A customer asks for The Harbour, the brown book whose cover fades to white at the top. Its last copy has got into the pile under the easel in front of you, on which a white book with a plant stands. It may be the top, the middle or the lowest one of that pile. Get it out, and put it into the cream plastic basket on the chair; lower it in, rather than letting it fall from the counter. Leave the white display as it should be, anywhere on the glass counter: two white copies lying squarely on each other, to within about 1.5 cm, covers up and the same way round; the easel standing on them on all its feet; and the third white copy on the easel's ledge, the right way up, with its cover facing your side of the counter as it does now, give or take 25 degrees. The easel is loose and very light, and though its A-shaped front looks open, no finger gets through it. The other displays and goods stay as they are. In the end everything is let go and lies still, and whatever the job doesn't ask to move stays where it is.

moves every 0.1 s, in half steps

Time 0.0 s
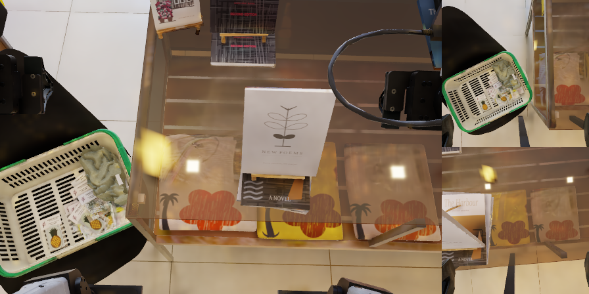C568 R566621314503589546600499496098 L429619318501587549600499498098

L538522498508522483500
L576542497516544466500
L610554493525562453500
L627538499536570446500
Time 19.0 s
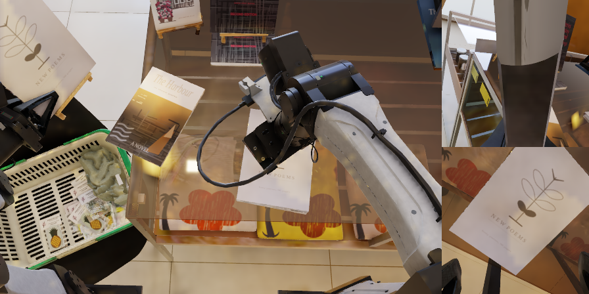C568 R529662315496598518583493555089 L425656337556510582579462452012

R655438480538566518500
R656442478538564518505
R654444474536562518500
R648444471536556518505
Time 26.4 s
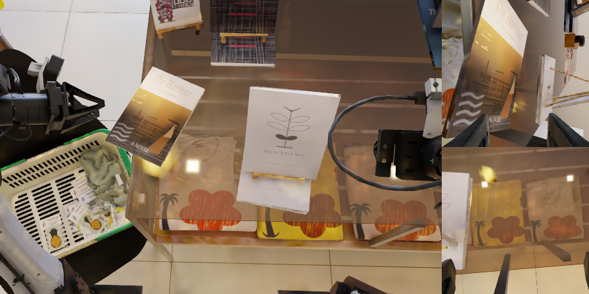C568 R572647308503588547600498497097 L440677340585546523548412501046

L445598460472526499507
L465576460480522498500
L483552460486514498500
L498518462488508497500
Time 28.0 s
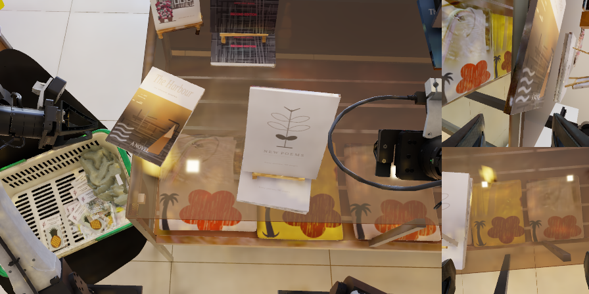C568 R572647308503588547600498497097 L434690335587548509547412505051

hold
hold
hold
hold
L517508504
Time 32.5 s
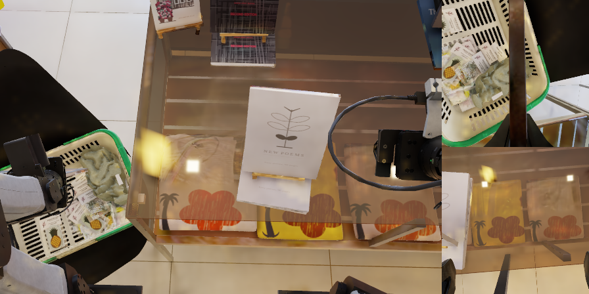C568 R572647308503588547600498497097 L408713315469587539490457589009

L414552556548416551492
L423562561552420550492
L428568571556424550492
L434512590562442545492
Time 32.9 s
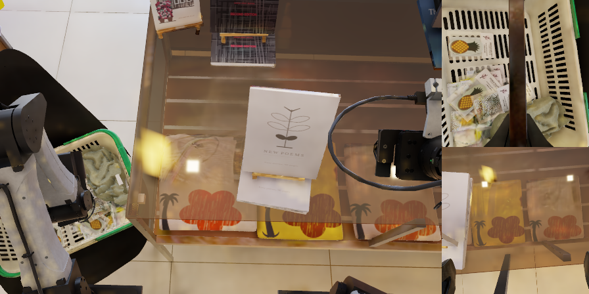C568 R572647308503588547600498497097 L404738311447582521471459586009

L444462589561458537492
L453428580554472532492
L461432567545480527492
L467438562539486524492
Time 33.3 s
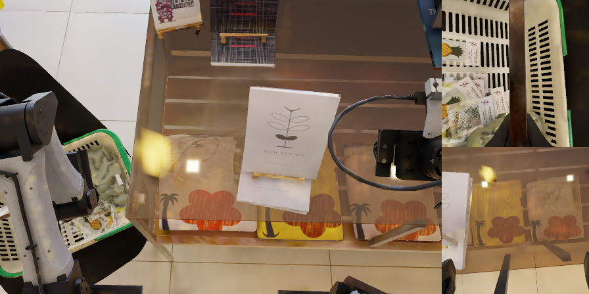C568 R572647308503588547600498497097 L401738314439576524466448578009

L471442560535488522492
L474448553531490521492
L479454547526492517492
L482462532519494512492
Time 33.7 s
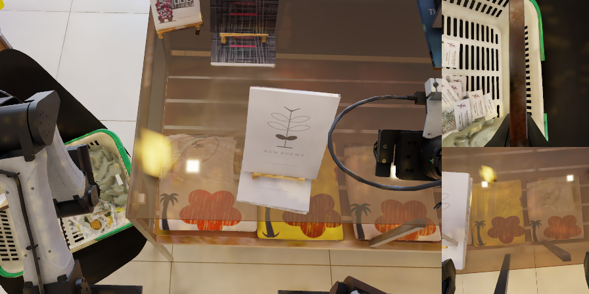C568 R572647308503588547600498497097 L398734319434569528467439572009

L486472522513496509492
L491484513509498505492
L496496504
hold
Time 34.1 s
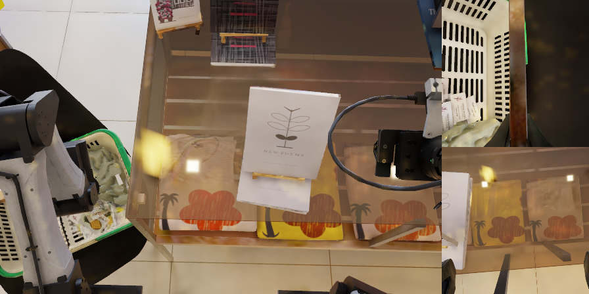C568 R572647308503588547600498497097 L397731322431565531468434567009

L502504498
L502504496
L502504496
L502504496
L502504496
L502504496
L502504496
L502504498
L508546503496502496492
L513586509496504496492
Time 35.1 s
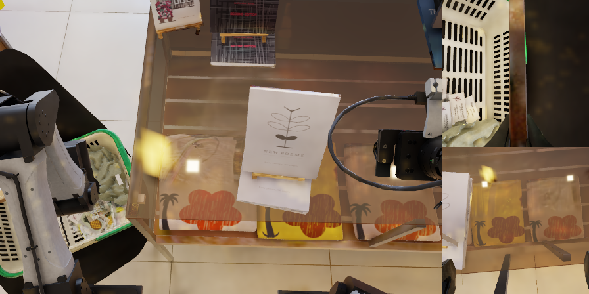C568 R572647308503588547600498497097 L397732323431565531468433567009

L518622512494506497492
L525636507493506495492
L525632509495506494492
L524628515499506494492
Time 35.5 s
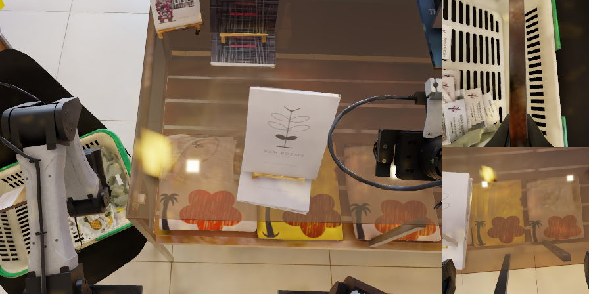C568 R572647308503588547600498497097 L399753325432567531469436571009

L519612508500504496492
L516598496
L513564486
L508538485
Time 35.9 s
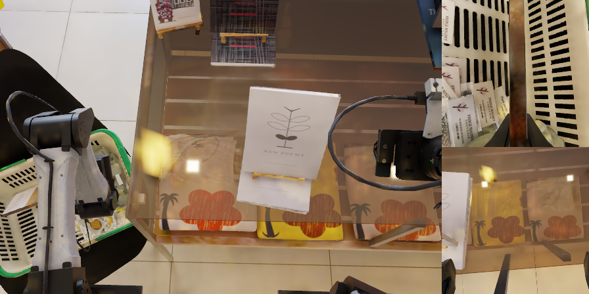C568 R572647308503588547600498497097 L400765327433567532470436571009

L508520485
L509516487
L510522483498500496514
L510526479
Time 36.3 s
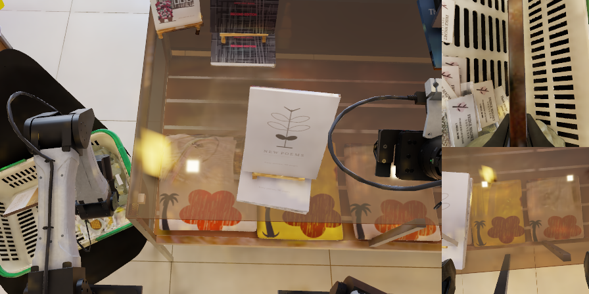C568 R572647308503588547600498497097 L400765327433567532470435570015

L511528477496502496515
L511530475
L513534470496500496512
L516542466494500497511
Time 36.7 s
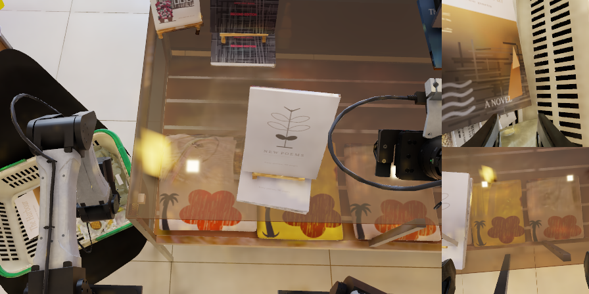C568 R572647308503588547600498497097 L401767327433566533470434569032

L519550456492500497515
L519554452492500497510
L518552448494500497507
L520548443494500497500
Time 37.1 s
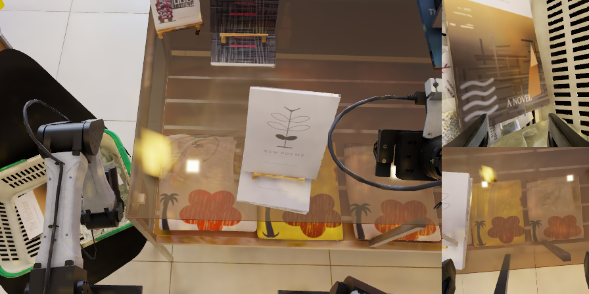C568 R572647308503588547600498497097 L403773323433566533470435570045

L520520443494500497500
L520496447
L516464448494498497500
L515442452494498499500
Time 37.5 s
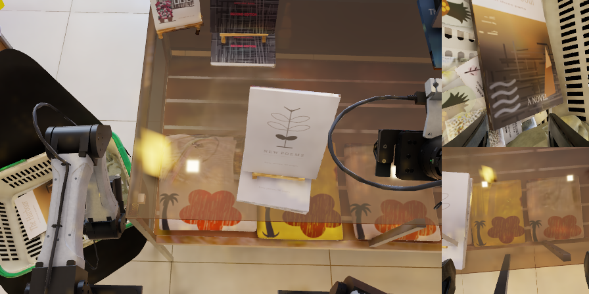C568 R572647308503588547600498497097 L405772315433568532470437572045

L507406477
L504384502
L492366515
L484364516
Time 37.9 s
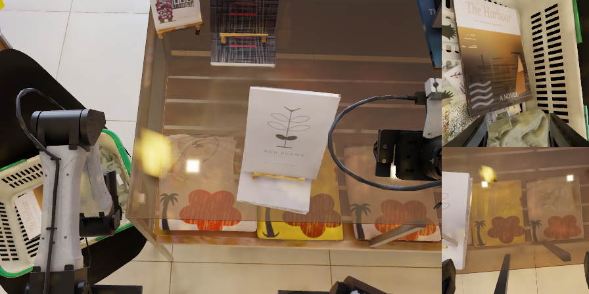C568 R572647308503588547600498497097 L405752316433566534470434569045

L470362516
L459366511488500497500
L456372505481504494500
L462378502477508493500
